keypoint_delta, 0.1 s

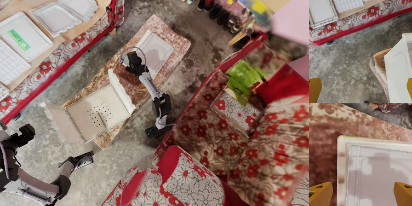R 23 1020 480, -17 79 59, 47 -46 76, 67. L -487 787 -3, -32 75 57, 87 0 49, 94. Camera 1180, 18 97 18, 98 -18 0

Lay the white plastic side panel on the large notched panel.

R500499498498502498502498504 L500500500
